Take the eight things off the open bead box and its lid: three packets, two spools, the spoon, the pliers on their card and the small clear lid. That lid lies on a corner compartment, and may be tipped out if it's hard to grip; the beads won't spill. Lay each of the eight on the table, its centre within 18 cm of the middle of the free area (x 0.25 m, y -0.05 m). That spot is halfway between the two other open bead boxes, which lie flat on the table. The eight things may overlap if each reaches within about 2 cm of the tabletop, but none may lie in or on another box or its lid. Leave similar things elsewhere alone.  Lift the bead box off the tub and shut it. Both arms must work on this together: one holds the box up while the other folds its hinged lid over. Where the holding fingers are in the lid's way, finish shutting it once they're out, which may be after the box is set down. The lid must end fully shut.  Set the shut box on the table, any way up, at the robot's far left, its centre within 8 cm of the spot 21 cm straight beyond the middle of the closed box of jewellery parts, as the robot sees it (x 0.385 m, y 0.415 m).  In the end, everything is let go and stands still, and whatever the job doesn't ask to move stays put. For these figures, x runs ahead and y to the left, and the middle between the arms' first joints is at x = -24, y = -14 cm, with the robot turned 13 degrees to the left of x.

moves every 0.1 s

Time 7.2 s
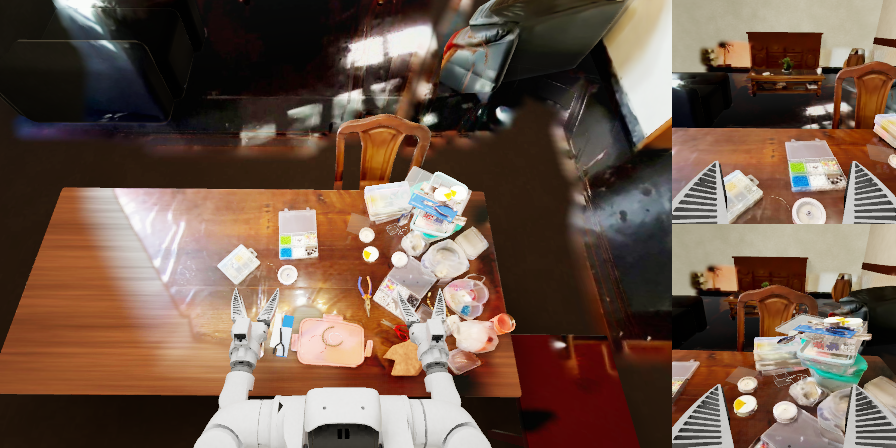C565 R571785326498535594600498502119e553738166 L443785328501535594600500499118e440735164

R502499515498498500500
R504498529496496500500
R503493539497494500500
R501492528499496499500
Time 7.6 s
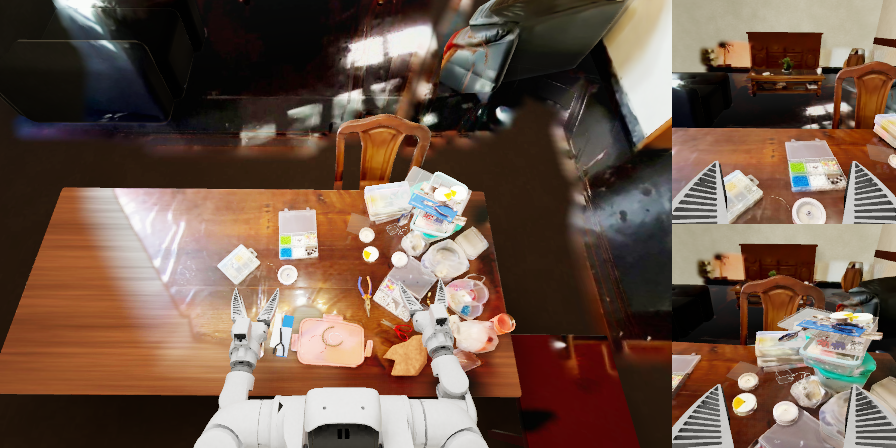C565 R573786336494541591600498507119e559756178 L443785328501535594600500499118e440735164

R502491528499496499500
R504494533497495500500
R504491540497495500500
R502491528499497499500
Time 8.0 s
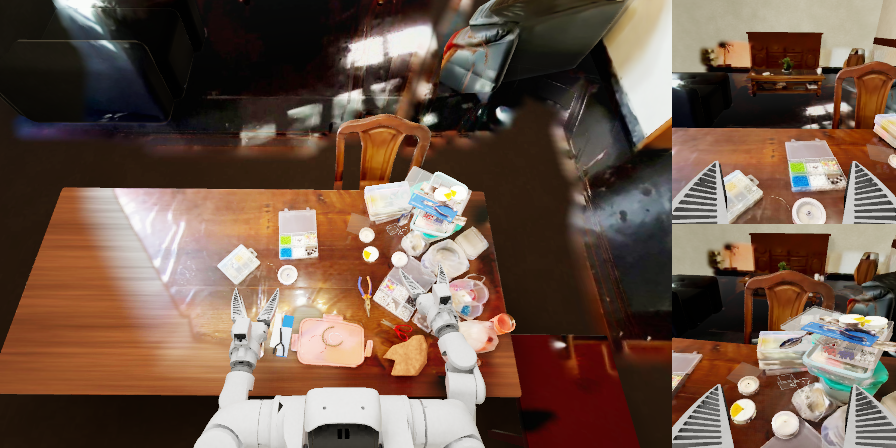C565 R574785347489545589599499513119e568774200 L443785328501535594600500499118e440735164

R503491528499497499500
R504496533496496500500e534522568
R507494539496495499500e538517578
R509492528498497498500
